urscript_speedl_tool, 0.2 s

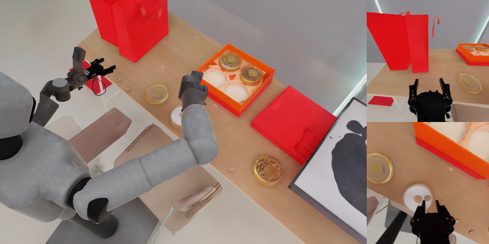R 35 1027 655, 5 98 20, 97 -1 -24, 34. L -364 962 900, 59 25 77, 80 -1 -61, 70. Camera 1096, 0 86 51, 100 0 0

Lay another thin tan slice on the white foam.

speedl(in_tool([-0.096, 0.113, -0.035, -0.10, -0.01, 0.58]), a=5) # right
rq_move(136) # right
speedl(in_tool([0.000, 0.000, 0.000, 0.00, 0.00, 0.00]), a=5) # left
rq_move(0) # left
